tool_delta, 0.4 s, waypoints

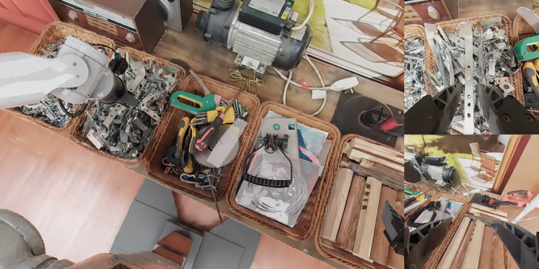R 414 537 6, 5 58 82, 100 -1 -5, 79. L -219 659 305, 2 97 25, 88 10 -46, 28. Camera 779, 0 96 29, 100 0 0

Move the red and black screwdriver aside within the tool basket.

L515545444497503501506
